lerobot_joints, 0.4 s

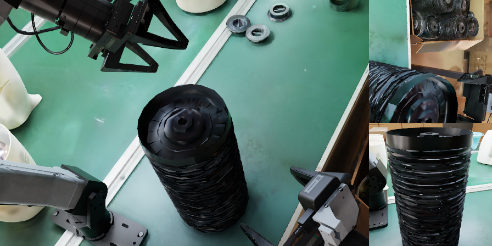R joints 81 95 42 50 7 0, 93 71 202, 28 96 -6, 96 -28 1, 98. L joints -5 65 86 -85 41 -20, 195 273 314, 27 -67 -69, -2 -72 70, 98. Camera -114 -41 706, 43 45 -78, 48 -85 -22
{"right_j1.pos": 81.2, "right_j2.pos": 95.2, "right_j3.pos": 42.0, "right_j4.pos": 49.7, "right_j5.pos": 7.2, "right_j6.pos": -0.1, "right_grip.pos": 100, "left_j1.pos": -4.9, "left_j2.pos": 65.2, "left_j3.pos": 85.8, "left_j4.pos": -84.9, "left_j5.pos": 40.7, "left_j6.pos": -19.7, "left_grip.pos": 100}

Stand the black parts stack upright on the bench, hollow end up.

{"done": true}
